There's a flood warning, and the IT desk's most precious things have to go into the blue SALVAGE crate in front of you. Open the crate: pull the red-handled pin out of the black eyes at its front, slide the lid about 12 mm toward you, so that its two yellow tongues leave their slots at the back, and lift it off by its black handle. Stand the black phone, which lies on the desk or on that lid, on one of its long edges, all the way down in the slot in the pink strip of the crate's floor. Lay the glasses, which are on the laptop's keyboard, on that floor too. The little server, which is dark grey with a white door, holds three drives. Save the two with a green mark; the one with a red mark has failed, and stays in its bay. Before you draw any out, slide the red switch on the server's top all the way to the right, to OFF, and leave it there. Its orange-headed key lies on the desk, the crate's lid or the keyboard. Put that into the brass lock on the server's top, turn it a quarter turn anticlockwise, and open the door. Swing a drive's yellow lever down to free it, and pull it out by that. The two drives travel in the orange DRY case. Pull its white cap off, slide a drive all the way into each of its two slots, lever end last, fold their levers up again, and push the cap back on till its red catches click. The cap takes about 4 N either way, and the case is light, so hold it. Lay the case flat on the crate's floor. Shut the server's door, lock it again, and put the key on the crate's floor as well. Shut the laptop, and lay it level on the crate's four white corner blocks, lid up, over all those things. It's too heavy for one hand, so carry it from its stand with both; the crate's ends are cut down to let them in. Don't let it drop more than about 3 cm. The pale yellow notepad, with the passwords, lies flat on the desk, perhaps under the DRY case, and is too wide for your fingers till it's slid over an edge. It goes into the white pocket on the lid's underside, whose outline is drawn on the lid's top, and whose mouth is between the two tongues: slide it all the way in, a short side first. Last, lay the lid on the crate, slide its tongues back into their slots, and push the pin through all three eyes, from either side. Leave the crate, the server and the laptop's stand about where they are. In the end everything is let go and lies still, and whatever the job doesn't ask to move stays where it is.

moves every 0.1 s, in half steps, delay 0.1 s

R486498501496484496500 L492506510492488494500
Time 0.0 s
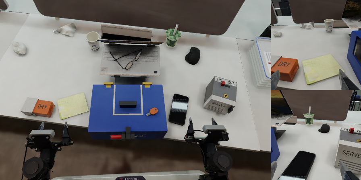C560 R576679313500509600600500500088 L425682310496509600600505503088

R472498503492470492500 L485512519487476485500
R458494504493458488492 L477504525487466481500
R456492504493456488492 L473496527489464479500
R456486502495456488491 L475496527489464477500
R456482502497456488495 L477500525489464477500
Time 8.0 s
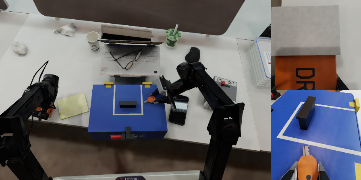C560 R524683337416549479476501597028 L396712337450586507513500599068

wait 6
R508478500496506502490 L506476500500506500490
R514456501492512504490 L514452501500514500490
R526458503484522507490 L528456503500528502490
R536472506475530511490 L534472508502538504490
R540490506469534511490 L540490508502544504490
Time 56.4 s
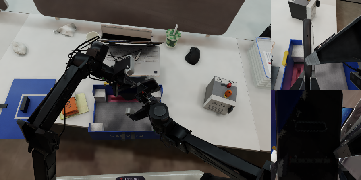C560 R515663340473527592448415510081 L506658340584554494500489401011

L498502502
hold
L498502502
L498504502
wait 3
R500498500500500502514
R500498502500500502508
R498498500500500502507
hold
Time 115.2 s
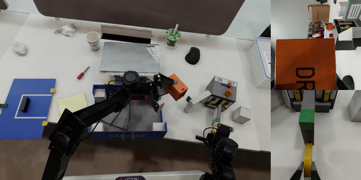C560 R599710308527560576594500466009 L549663343600500507500600500068

R502494504
R502494504
R502494502
R500496502
hold
hold
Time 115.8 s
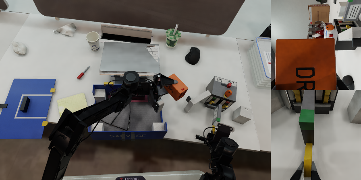C560 R599709308527559576594500466009 L549663343600500507500600500068

hold
R494484496502488502492
R488468491504476502492
R479466487504462502492
R471474483502456502492
R463472482504452502492
R459464484506450502492
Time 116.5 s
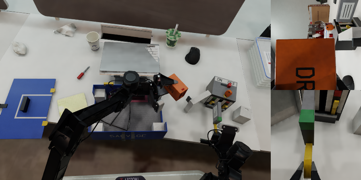C560 R598701306511555583599502485009 L549663343600500507500600500068

R453454486506450504492
R447448484506452506492
R441442481508452506492
R435438479508452508492
R435442483508452508492
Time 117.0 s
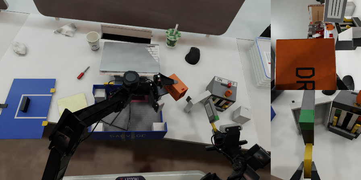C560 R591688303482551584598502519009 L549663343600500507500600500068

R439448483508452508492
R443456485508452508492
R447456488508452508492
R456470496508468508492
R464482502506484510492
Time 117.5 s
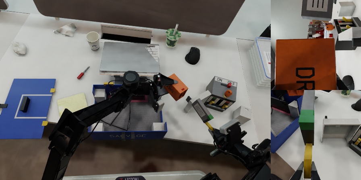C560 R582677301455548575586502551009 L549663343600500507500600500068

R472490509504494510492
R477492511501498512492
R479494511501498512492
R480496509500498510492
R484498503500498510492
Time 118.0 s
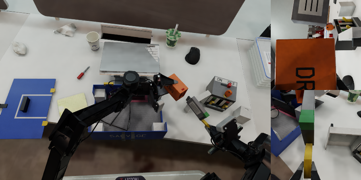C560 R578675304451546574583500555009 L549663343600500507500600500068

R488500499498500510492
R490502496498500510492
R490502496498500508492
R490502496498498508492
R490502496498498508492
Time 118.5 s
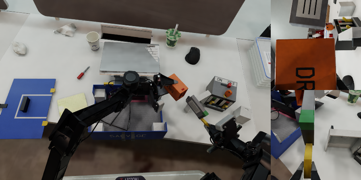C560 R577675305451546574583500555009 L549663343600500507500600500068

R490500496498498508492
R492498496
R494498498
R496498500
hold
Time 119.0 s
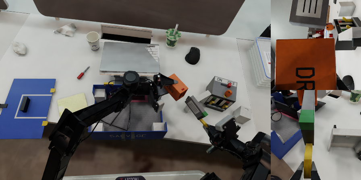C560 R576675304449545573583504556009 L549663343600500507500600500068

hold
R496500506
R489500514502502500492
R489500518
R493500520
R501504514
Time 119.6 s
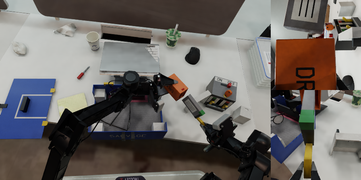C560 R573675306447543573582504557009 L549663343600500507500600500068

R508504508498506498492
R506504508
R501504512
R501504514
R503504514500504496492
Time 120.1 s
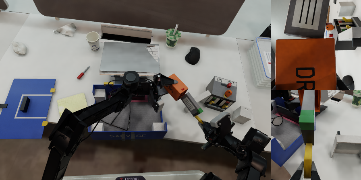C560 R572675308447543574582505556009 L549663343600500507500600500068

R503508512500504496492
R506514508 L500500494
R506510506 L502500492
R508504506 L502500492
R504496510498502494492 L502500492
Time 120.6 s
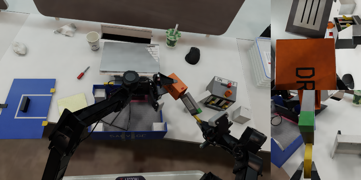C560 R571677309447543574583505556009 L549663344600500508500600500068

R501494514496502492492 L502500492
R501490514498502492492 L502500492
R501484514500502492492 L502502490
R501480516498502492492 L505502488
R499478516498502492492 L505502488500506500490
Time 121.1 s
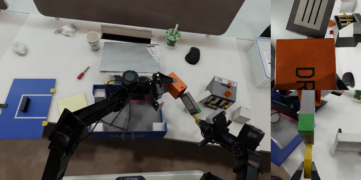C560 R571677310449549571583505555009 L548663345599500510500600501068

R499476516498500494492 L507502484500508500490
R501478514 L507502482498508500490
R501478514508500496492 L507502482498508502490
R503478512510500496492 L507504482498508502490
R503478514510500496492 L507504482498508502490
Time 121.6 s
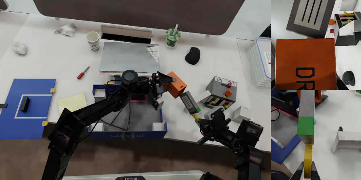C560 R570677311451554568584507555009 L548663346599500511500600501068

R503478514512500497492 L507502484500508500490
R503476514512498497492 L505500484500508500490
R503476516512498497492 L505500484500508500490
R503476516512498497492 L505500484500508500490
R503476516512500497492 L505500486500506500490
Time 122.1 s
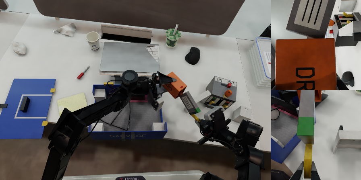C560 R570677310451555568584507554009 L548663345599500510500600501068

R503476514512500497492 L505502486498506500490
R503478514512500497492 L505502486498506500490
R503478516512498497492 L505502486498506500490
R503478516512498497492 L505504486498506502490
R503478514512498497492 L505504486498506502490
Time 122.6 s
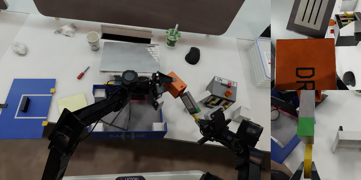C560 R570677311451555568584507554009 L548663345599500510500600501068

R503478514512498497492 L505504486498506502490
R503478514512500497492 L505506486498506502490
R510480504514500499492 L505504486498506502490
R516482497518500501492 L505504486498506502490
R514488491516498503492 L505504486498506500490
R513494489512498503492 L502502490
R513498489508500500492 L500498496
R508500494
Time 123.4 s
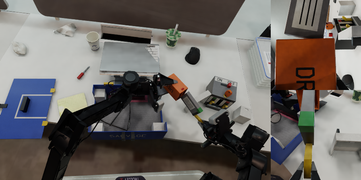C560 R572675308450548572583504555009 L549664343600500507500600500068

R508500494504500500492 L498498508
R512504491504502500492 L488500534502486500490
R513504489504502502492 L484502535502486500490
R511508486 L486502533502486500490
R508512490 L489500532502486500490
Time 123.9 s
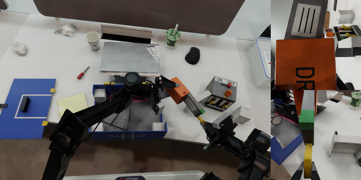C560 R574674307448542574582502557009 L550663339600500501500600499068

R506512494 L491498528502488500490
R504510496 L495498522500490500490
R502510496 L497498514500492500490
R502510496 L502498506
R502508496
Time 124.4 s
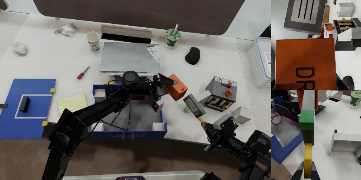C560 R574674306448543574583503556009 L549664343600500506500600500068

R502506496
R502504498
hold
hold
hold
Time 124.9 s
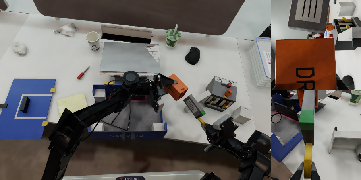C560 R575675305449544574583504555009 L549663343600500507500600500068

R502498506502498500492
R503498512502496498492
R505496514504496496492
R501494514504496496492
R497496512
R498496508
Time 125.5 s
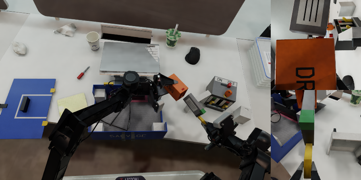C560 R575675308448544573582502557009 L549663343600500507500600500068

R500498504
hold
hold
R498498502
R498498502
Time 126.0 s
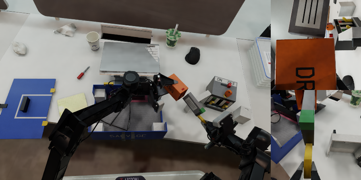C560 R575675308448544573582502557009 L549663343600500507500600500068

R496500506
R494500508
R494500510
R496500510
R498506508
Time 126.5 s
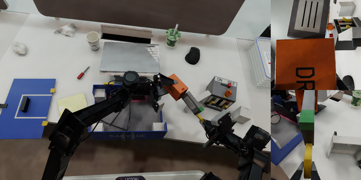C560 R574675310448544573582501557009 L549663343600500507500600500068

R498510506
R500508502
hold
R498498506498502498492
R494494510496500496492
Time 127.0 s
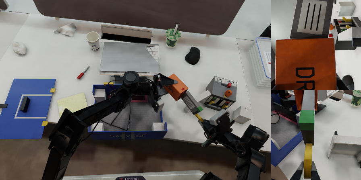C560 R573676310448544573582502557009 L549664343600501507499600500068

R496494510
R496490510496500496492
R496488508494500496492
R496486508494502496492
R496488506492502496492
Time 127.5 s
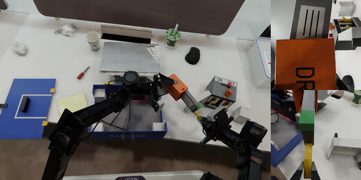C560 R572675312449548571582501557009 L549664343600501507499600500068

R498492504494502496492
R500496502
hold
hold
hold
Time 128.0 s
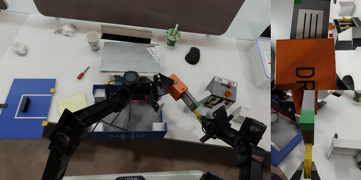C560 R571674313450551570582501557009 L549664343600501507499600500068

R502490502494500496492
R502482504488498491492
R496482508488498491492
R493490512492498494492
R494494510
R494496510
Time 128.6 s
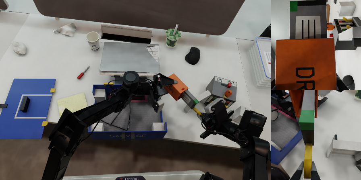C560 R571671315452558566581502558009 L549663343600500507500600500068

R493498512
R491496516
R491496516
R493496512
R496496508
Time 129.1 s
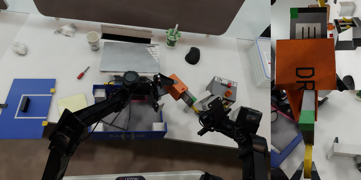C560 R569671317452559565581502558009 L549663343600500507500600500068

R498496504
R500498502
hold
hold
hold
hold
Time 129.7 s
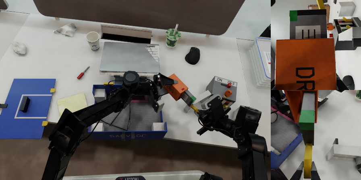C560 R568671318452559565582502558009 L549663343600500507500600500068

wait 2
R489500516
R481500527
R481500531
R487498517
R491498514
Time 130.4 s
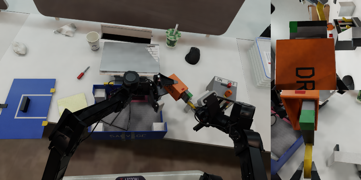C560 R566671322452558566581501558009 L549664343600501507499600500068

R489498516
R489498518
R491498514
R491498514
R491498514
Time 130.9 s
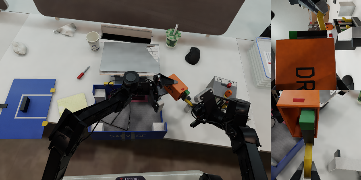C560 R563671325452558566581501558009 L549664343600501507499600500068

R491498514
R496498508
hold
hold
hold
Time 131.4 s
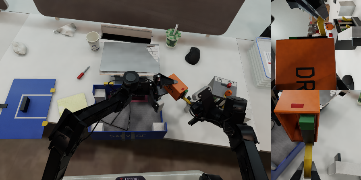C560 R562671327452558566581501558009 L549664343600501507499600500068

R500498502500500500516
R500500500500500500516
R500500500500500500512
hold
L496500504
L498500504
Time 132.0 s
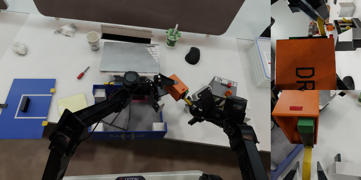C560 R562671327452558566581501558024 L549663343600500507500600500068

hold
R502508496508500506500
R506516492517500513500
R506522490525500519500
R506516492527498519500
R504512492529498519500
R504512492529498519500
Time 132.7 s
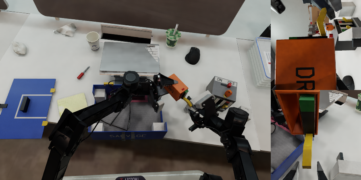C560 R563676324446542573581502558024 L549663343600500507500600500068

R502506496519498513500
R502496500510500504500
R500496500504500500477
R500502498500500500477
R500504500498500502489
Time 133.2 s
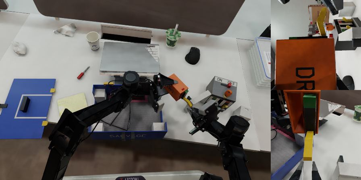C560 R564676324444530577581501559006 L549663343600500507500600500068

R500504500
hold
hold
R500490502502500502500
R498476504506500504500
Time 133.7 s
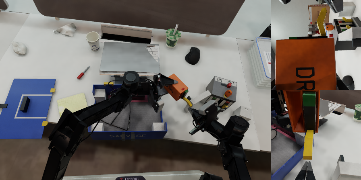C560 R564677324443530577581502559000 L549663343600500507500600500068

R496466506508500504500
R496462508508500504500
R496464510504500502500
R491466512500500498500
R491470514494500496500
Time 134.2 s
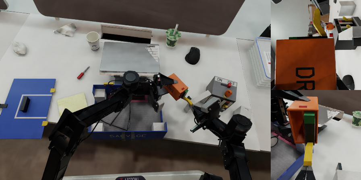C560 R563670325443526578581502559000 L549663343600500507500600500068

R493478516488502493500
R493484516486502489500
R491488518485502487500
R496494510488502491500
R500500504494502496500
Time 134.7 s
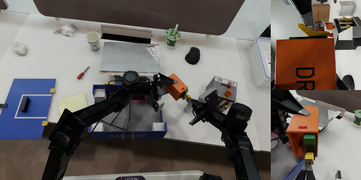C560 R561665329444535575581503559000 L549663343600500508500600500068

L500502496
hold
hold
hold
R521502479496504496500
R542504458494506494500
